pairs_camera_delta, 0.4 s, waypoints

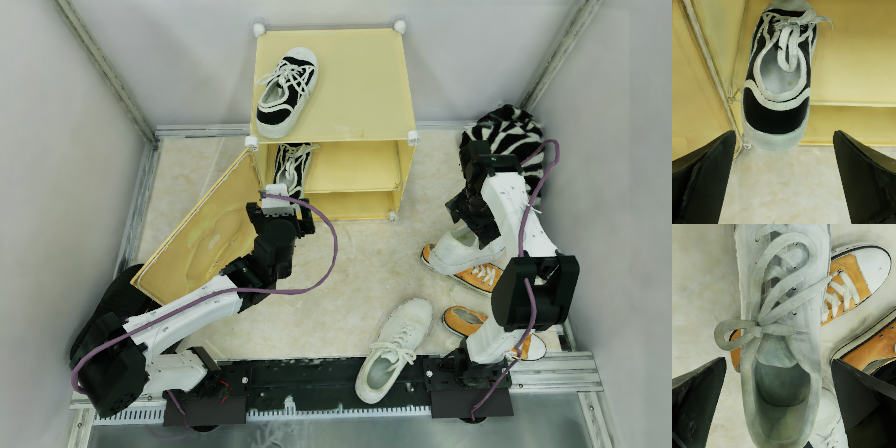R 326 16 941, 35 38 86, 51 69 -51, 85. L -112 -41 884, -1 -80 60, 100 -6 -6, 75. Camera 996, 0 -47 -88

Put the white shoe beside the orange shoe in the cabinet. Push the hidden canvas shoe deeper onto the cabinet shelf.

R: position x=-4 y=+29 z=+32 rotation rx=-4.9 ry=-0.3 rz=-1.3 grip=+1 | L: position x=-8 y=+19 z=+28 rotation rx=-5.3 ry=-4.0 rz=+2.6 grip=-41
